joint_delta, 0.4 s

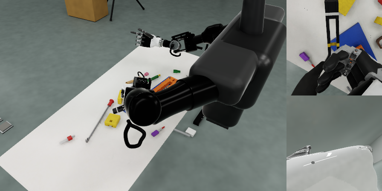R joints 49 -9 28 29 11 12 25, 633 -197 269, 58 47 67, 82 -33 -47, 96, tips -34 81 226, -22 195 195, -40 120 158, -60 125 150, -80 130 142. L joints -68 59 9 -113 111 -5 10, 353 178 130, -5 -25 -97, 75 -65 13, 38, tips 36 116 224, 31 172 207, 41 123 159, 61 128 151, 82 134 144. Camera -118 796 841, 43 -62 -65, -82 -57 0

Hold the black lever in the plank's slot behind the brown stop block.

L583298310628324518444462i500499500
